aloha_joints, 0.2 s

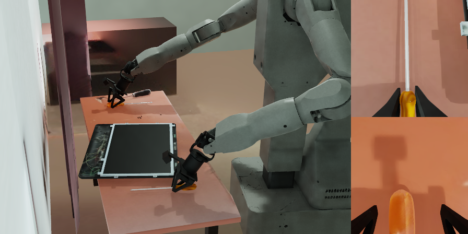R joints -50 -34 65 41 -57 -30 11, 803 -360 24, 55 15 -82, 26 -97 0, 74. L joints 0 63 -31 -92 71 30 -15, 522 467 21, 54 -2 -84, -5 -100 -1, 17. Torso joints -485. Base. Camera 606 1826 877, -6 -92 -39, -100 6 0
[0.001, 1.096, -0.534, -1.600, 1.247, 0.516, -0.257, 0.19, -0.871, -0.593, 1.137, 0.709, -1.003, -0.531, 0.198, 0.82, -0.485, 0.000, 0.000, 0.000]

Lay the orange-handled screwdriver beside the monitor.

[0.001, 1.096, -0.534, -1.601, 1.247, 0.516, -0.257, 0.00, -0.871, -0.592, 1.137, 0.709, -1.003, -0.531, 0.198, 0.83, -0.485, 0.000, 0.000, 0.000]
